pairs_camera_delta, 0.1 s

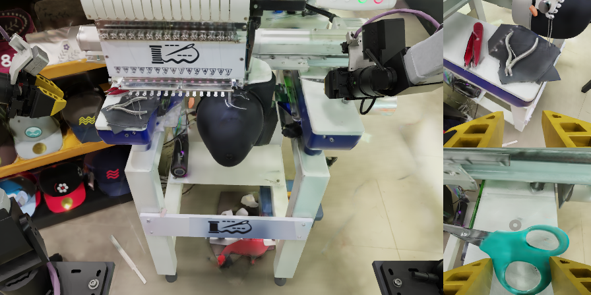R 279 -144 763, -6 -13 99, 100 -7 5, 43. L -339 -101 688, 74 11 66, 47 62 -63, 30. Camera 510, 0 -69 -72

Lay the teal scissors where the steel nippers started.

R: position x=-16 y=+38 z=-35 rotation rx=+0.9 ry=+12.4 rz=+12.7 grip=-43 | L: position x=+0 y=+0 z=+0 rotation rx=+0.1 ry=+0.0 rz=+0.0 grip=+1
